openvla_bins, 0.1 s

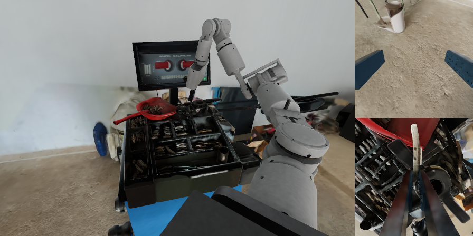R 67 -99 831, -16 74 65, 39 -56 73, 7. L -663 713 311, -61 35 71, 61 -37 70, 94. Base. Head -54 29. Camera 468, 0 -88 -47

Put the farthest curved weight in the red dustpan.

113 127 138 127 148 143 0 128 128 128 128 128 128 255 128 128 128 128 128
